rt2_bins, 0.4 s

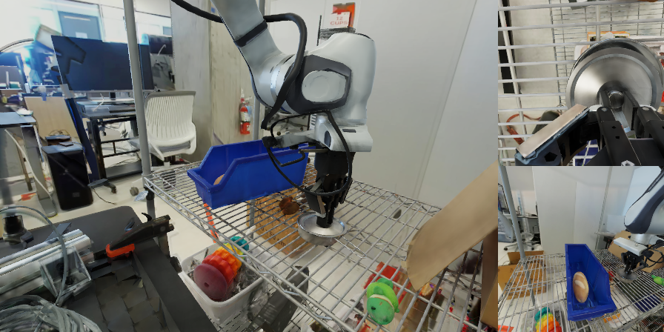R 644 20 46, 0 -1 -100, 100 9 0, 18. Camera 231 -254 333, 56 75 -35, 80 -59 3

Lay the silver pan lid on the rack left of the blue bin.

0 127 131 149 128 128 128 255
